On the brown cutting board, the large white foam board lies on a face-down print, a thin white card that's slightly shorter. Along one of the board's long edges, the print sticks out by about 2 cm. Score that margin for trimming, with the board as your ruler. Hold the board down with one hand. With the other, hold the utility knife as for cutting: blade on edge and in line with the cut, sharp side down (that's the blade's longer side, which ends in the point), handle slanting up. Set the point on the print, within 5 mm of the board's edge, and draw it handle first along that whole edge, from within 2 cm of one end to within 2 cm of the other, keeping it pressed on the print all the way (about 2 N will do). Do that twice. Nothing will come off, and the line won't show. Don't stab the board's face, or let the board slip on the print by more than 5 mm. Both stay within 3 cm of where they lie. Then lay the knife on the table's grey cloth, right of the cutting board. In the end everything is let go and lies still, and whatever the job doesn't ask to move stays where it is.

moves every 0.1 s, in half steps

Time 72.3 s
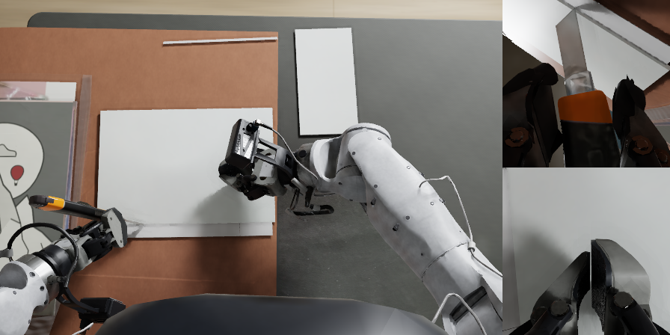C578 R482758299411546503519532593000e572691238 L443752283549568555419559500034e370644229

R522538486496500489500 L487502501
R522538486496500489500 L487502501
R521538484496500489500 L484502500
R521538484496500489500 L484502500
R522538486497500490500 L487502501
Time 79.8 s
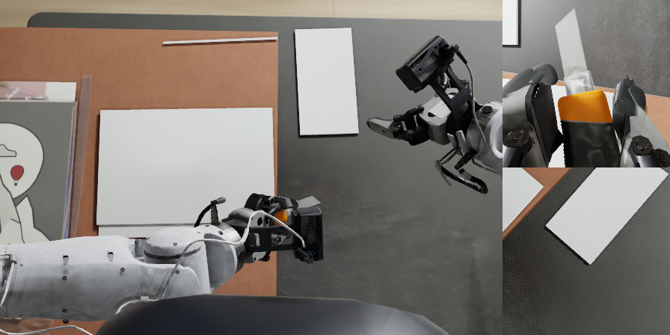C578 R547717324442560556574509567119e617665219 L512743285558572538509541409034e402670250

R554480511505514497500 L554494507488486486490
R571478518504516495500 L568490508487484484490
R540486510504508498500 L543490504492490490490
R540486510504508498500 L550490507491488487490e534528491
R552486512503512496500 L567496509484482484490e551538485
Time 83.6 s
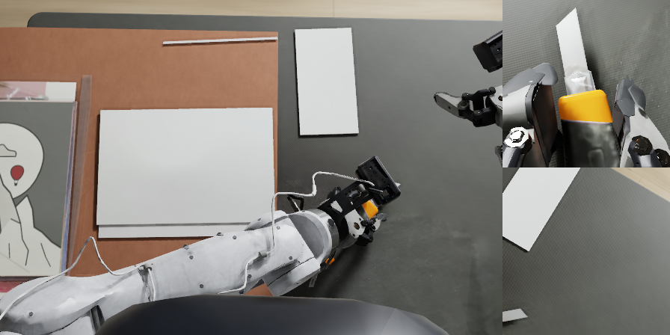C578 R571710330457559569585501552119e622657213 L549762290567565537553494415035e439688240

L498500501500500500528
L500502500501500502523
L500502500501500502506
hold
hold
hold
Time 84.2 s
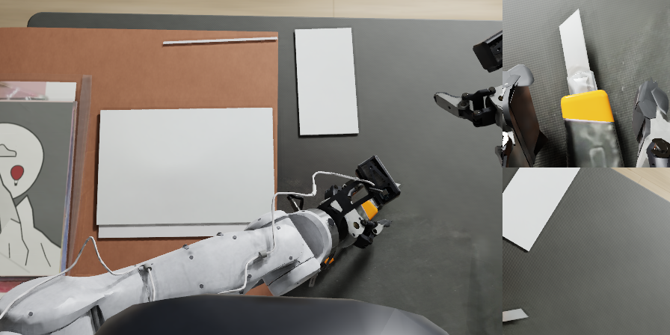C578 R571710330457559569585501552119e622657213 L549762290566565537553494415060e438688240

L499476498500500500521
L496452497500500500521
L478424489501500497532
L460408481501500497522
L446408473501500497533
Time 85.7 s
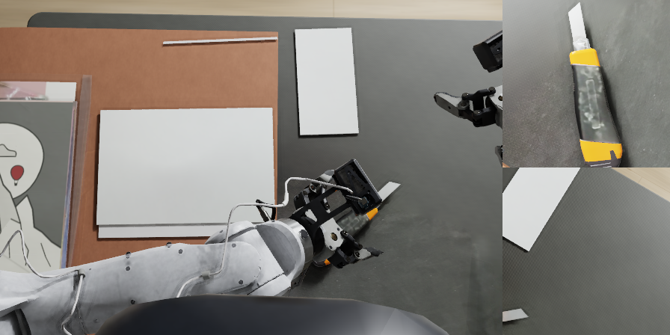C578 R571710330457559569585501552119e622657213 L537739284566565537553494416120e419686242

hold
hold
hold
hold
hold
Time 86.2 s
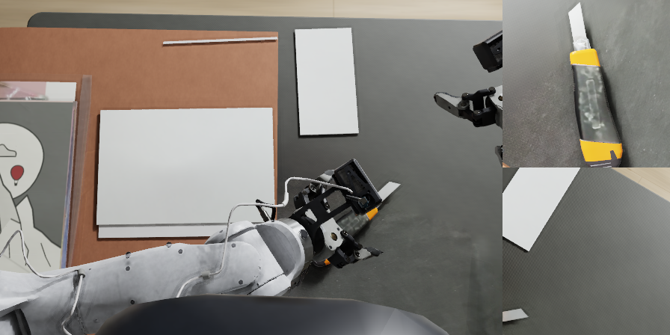C578 R571710330457559569585501552119e622657213 L537738284566565537553494416120e419686242

done
